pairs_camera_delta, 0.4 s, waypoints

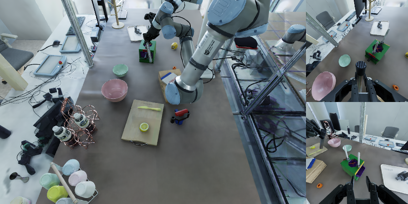R 80 -715 1397, -64 67 38, -44 -72 53, 42. L -44 -448 1164, -41 29 87, 81 -34 49, 23. Camera 1000, 1 -59 -81

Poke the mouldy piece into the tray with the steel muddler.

R: position x=+0 y=+0 z=+0 grip=+1 | L: position x=-10 y=+148 z=-72 rotation rx=-14.5 ry=+6.1 rz=-20.0 grip=-23
